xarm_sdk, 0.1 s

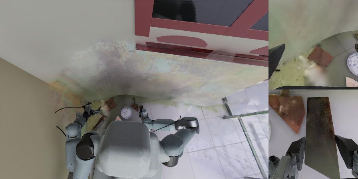R 306 -97 60, 48 12 -87, 24 -97 0, 47. L 287 336 358, 76 -21 -61, -25 -97 2, 101. Camera 71 -17 1433, 34 2 -94, 8 -100 1
right.set_servo_cartesian([305.5, -96.6, 59.8, -179.9, -29.5, 14.1])
right.set_gripper_position(398)
left.set_servo_cartesian([286.8, 335.8, 357.7, 177.9, -52.2, -12.5])
left.set_gripper_position(850)

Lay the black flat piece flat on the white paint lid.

right.set_servo_cartesian([305.9, -94.3, 60.9, -179.6, -29.7, 14.1])
right.set_gripper_position(341)
